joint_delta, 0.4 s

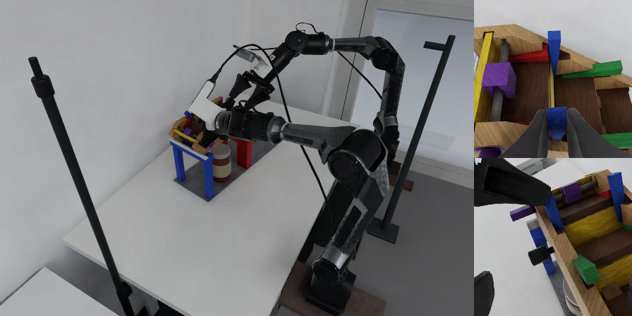R joints 28 101 -96 41 47 -43, 386 29 295, 38 73 -57, 83 -54 -13, 88. L joints -10 85 -67 -56 26 20, 427 146 268, 73 -47 -49, -13 -80 58, 11. Camera -27 787 775, 38 -68 -63, -87 -49 0

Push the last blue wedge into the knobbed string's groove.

R500500500500500500501 L486506511490487507489
